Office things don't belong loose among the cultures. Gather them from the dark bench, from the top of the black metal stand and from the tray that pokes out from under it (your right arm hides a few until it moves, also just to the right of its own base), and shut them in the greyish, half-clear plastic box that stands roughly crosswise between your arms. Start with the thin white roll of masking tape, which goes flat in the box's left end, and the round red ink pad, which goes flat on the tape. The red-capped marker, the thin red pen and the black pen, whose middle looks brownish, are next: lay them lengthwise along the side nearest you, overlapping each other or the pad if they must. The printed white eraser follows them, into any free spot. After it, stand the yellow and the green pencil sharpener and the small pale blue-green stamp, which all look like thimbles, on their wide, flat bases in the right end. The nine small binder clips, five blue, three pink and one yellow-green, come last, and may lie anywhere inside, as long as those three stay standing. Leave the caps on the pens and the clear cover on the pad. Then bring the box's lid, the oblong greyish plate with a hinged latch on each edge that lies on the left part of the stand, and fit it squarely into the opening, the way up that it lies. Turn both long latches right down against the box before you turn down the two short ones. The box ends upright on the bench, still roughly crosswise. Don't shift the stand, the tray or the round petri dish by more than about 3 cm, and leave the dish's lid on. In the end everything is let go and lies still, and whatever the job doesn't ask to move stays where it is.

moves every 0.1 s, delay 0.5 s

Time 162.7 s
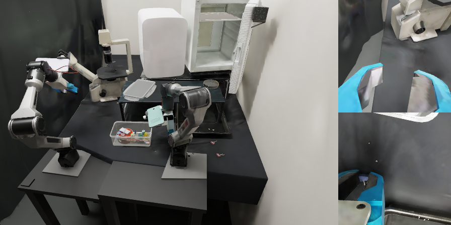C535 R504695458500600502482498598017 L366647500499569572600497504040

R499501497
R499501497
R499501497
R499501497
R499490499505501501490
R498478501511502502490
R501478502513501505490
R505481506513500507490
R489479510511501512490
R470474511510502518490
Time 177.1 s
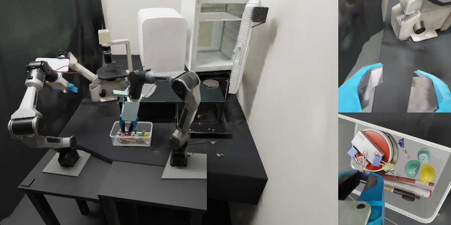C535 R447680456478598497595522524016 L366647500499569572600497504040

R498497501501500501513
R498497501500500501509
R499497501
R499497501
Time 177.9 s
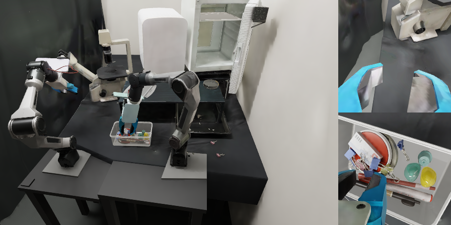C535 R446682456477597497594522525028 L366647500499569572600497504040

hold
hold
R500489500
R499479499
R508473502501501500500
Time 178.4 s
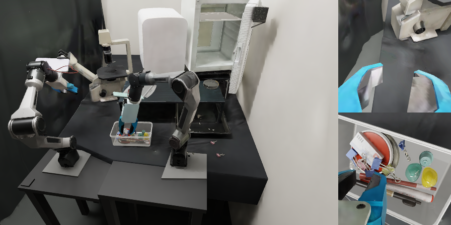C535 R446682456477597497594523525028 L366647500499569572600497504040

R519473504501502502500
R533479511504505504500
R542484516506506505500
R555491518509510505500
R566495519511513504500
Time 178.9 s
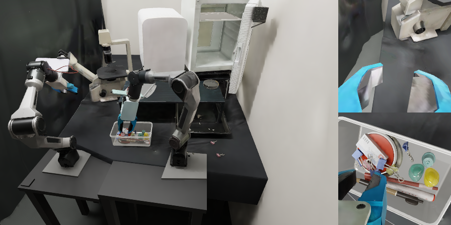C535 R445678456476597498594524526028 L366647500499569572600497504040

R574501518513516502500
R576506516514518499500
R577511511513520495506
R578515507512522492506
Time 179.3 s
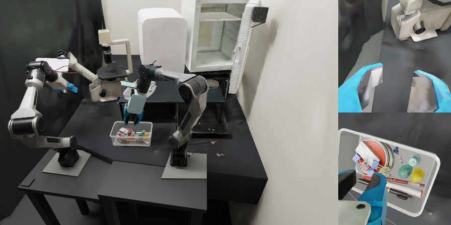C535 R454669462470595506594528520028 L366647500499569572600497504040

R579518502508524489505
R581520498504525487500
R582518492500526486500
R583517486496527486500
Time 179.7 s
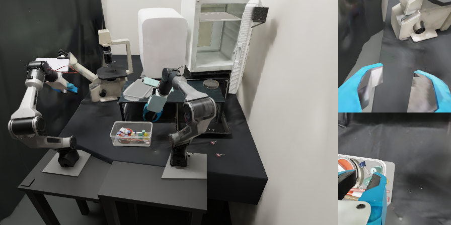C535 R475668469469592524595530508028 L366647500499569572600497504040

R582515477491527488500
R580513470487526491500
R571512466484523495500
R563510466484520499500
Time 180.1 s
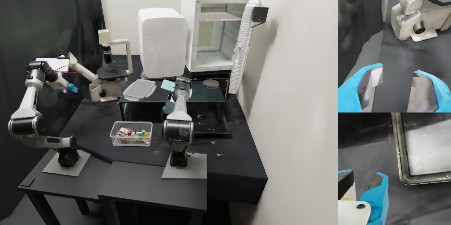C535 R500671473486589544596523484036 L366647500499569572600497504040

R555509468486517500500
R551508469487515501500
R539507476491510501500
R530505482493507500500
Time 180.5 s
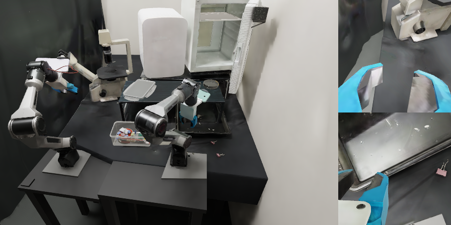C535 R530675468514592537586508449036 L366647500499569572600497504040

R517504489496503499500
R510503492497501499500
R506503494
R505503495
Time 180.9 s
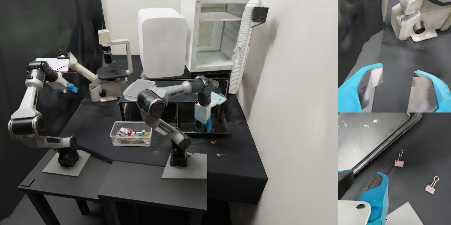C535 R548677459519596520573500432036 L366647500499569572600497504040

R504502496
R504502496
R503502497
R502501498
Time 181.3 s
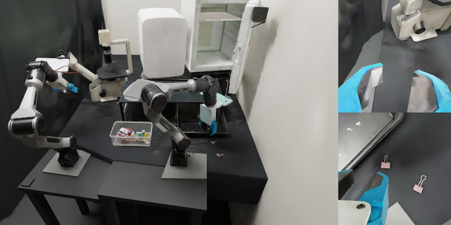C535 R553678457519597517570498429036 L366647500499569572600497504040

hold
hold
hold
hold
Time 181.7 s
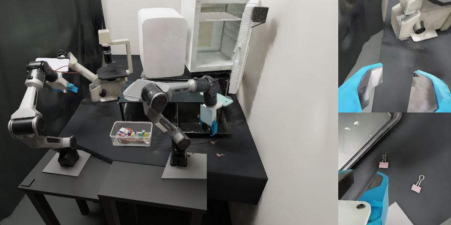C535 R553678456520597516570497429036 L366647500499569572600497504040

R505511499498500505500
R511521497495501509500
R516526497494500514500
R519526497494499516500
R514526499496499512500
R507526502499499507500
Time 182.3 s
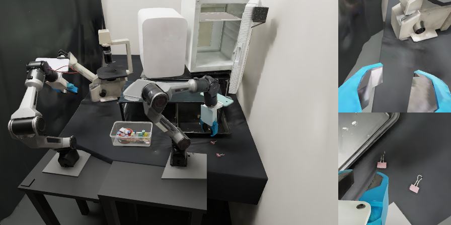C535 R554678456520597515570497429036 L366647500499569572600497504040

R500522503501500503500
R497519503
R495512502
R495507502
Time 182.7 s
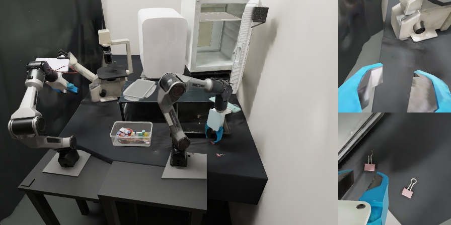C535 R558687453505600506570501429036 L366647500499569572600497504040

R494503502501501502470
R494502501501501502470
R493502501501501502485
R493502501501501502490
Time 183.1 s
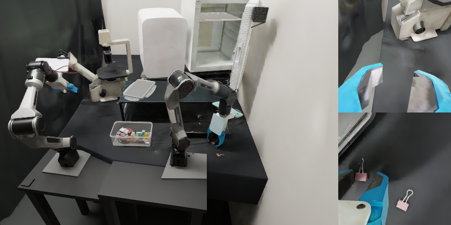C535 R561695454501600504571502430036 L366647500499569572600497504040

R493502501501500502490
R494502501500500502490
R494501501
R495501500
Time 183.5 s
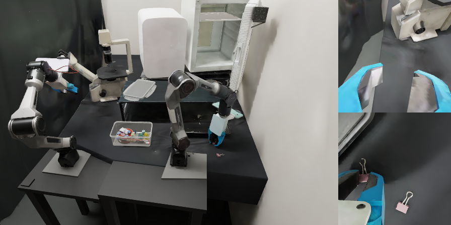C535 R562695454501600505571502430017 L366647500499569572600497504040

R495501500
R496501500
R497501500
R497501500
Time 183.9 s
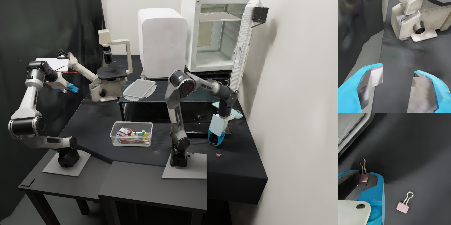C535 R562695454501600505571503430017 L366647500499569572600497504040

R497501500
R497501500
R497501500
R498501500
R498501500
R498501500
R498501500
R498501500
R498489500500501501490
R499477500
R497468498500499499490
R502461496499497493490
R498462498499491485490
R491466498498485479490
R473473511502480479490
R457478523507477482490
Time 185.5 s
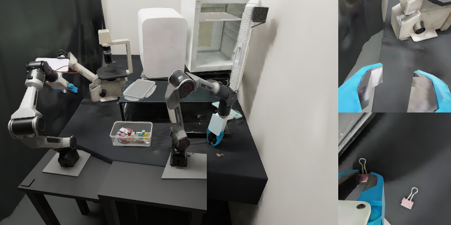C535 R558694454497600505570506429017 L366647500499569572600497504040

R443483534512476490490
R437485539515476497490
R432484536514477504490
R427483535513478508490
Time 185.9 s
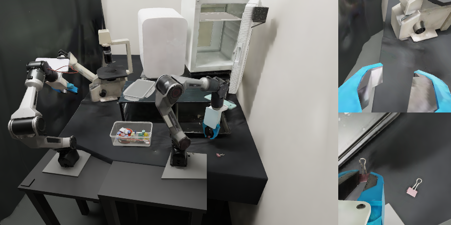C535 R553684455509599506578497437017 L366647500499569572600497504040

R423480528510479511490
R421478522508479513490
R420474515505479513490
R419471511503479513490
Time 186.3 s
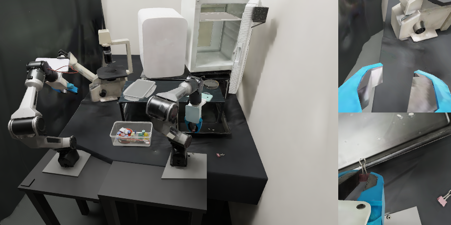C535 R532681464513597520592496462017 L366647500499569572600497504040

R418470504501478512490
R418472498498477510490
R422475494497477506490
R426478492497477503490
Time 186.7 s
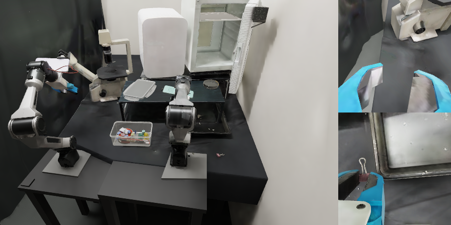C535 R505678470493596527599511488017 L366647500499569572600497504040

R437484495499480500490
R447488499501483498490
R455498505505483494490
R460507511508482491490
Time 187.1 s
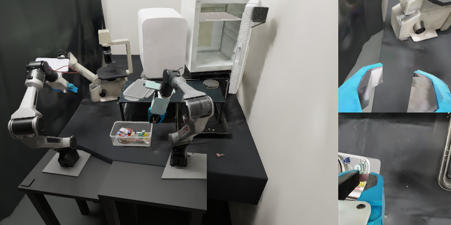C535 R478672468474595519596523515017 L366647500499569572600497504040

R472516518509489495490
R480519524510495500490
R487517524508500503490
R492515520507500503490
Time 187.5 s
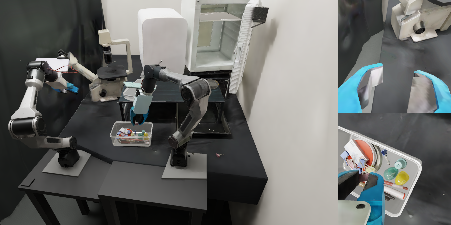C535 R457671462473596505590524536017 L366647500499569572600497504040

R493506516506500503490
R494498515505500503490
R494494514505500502490
R495494513504499502490
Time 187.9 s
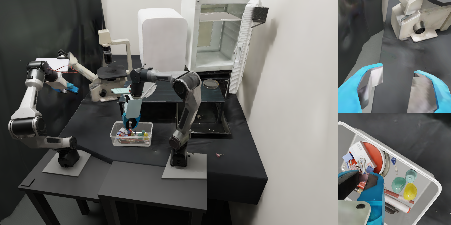C535 R450679463479598506586516548017 L366647500499569572600497504040

R495493513504499502514
R495493513504499502513
R495494512504500502508
R496494510503500501500
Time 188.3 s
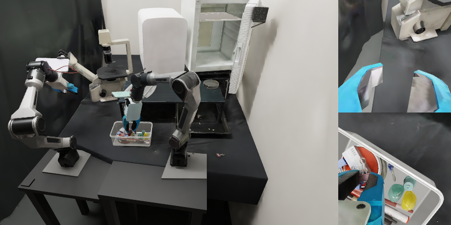C535 R449683464478597507587516547017 L366647500499569572600497504040

R497495507
R499497504
hold
hold
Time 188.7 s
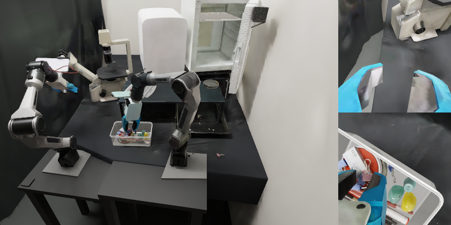C535 R449683464478597508586516548028 L366647500499569572600497504040

hold
hold
R499488499
R498477499500499499500
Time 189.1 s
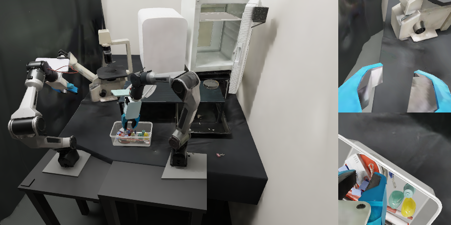C535 R448682467476597511586516549028 L366647500499569572600497504040

R511470497499503501500
R526469495498507503500
R550475499499515506500
R566480504500521508500
R577491506502525506500
R580498505504527504500
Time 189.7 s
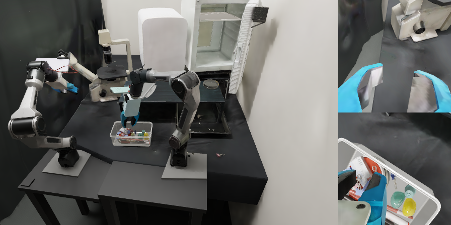C535 R447677468476596511586516549028 L366647500499569572600497504040

R580504503506529502500
R580508501507530500500
R578511496507530497506
R576513492506530494506
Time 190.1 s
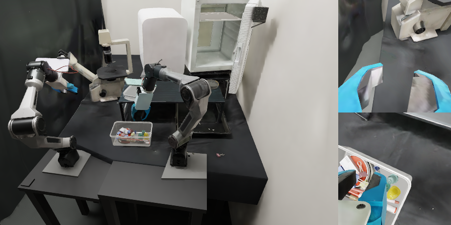C535 R460669471473595517591520535028 L366647500499569572600497504040

R574514484504531493505
R574516478501532492500
R572516468498532491500
R569515461495532491500
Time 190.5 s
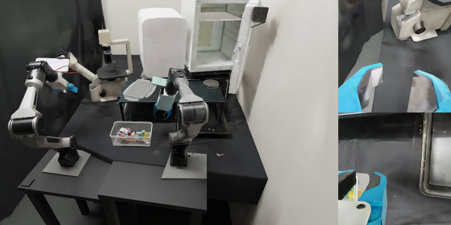C535 R489669476480592533598521503028 L366647500499569572600497504040

R564514451492532493500
R560512445491533495500
R554509438490533498500
R549509434489533501500
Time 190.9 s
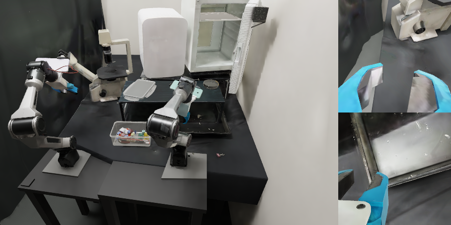C535 R520673473505590543591513461035 L366647500499569572600497504040

R539507437490529504500
R533504442492526505500
R524502457495518503500
R516502470497512502500
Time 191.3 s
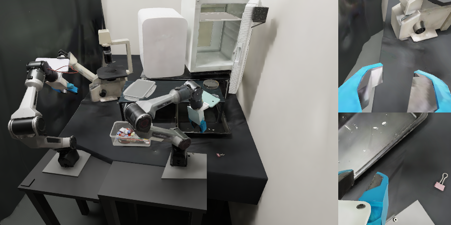C535 R541676461526591532572504431035 L366647500499569572600497504040

R508501485498505501500
R504500494
R502500498
hold
